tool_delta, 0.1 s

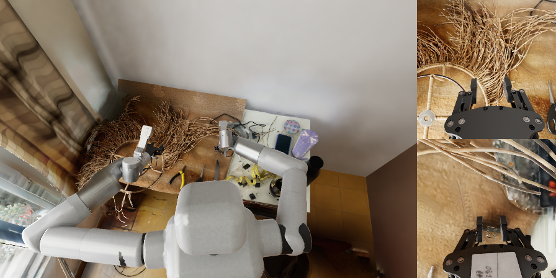R 70 1204 628, -2 95 31, 100 1 6, 24. L -244 996 542, 17 64 75, 98 0 -22, 39. Camera 1224, 0 86 50, 100 0 0

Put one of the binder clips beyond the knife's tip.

R499498503500500499476 L504493498501501500501
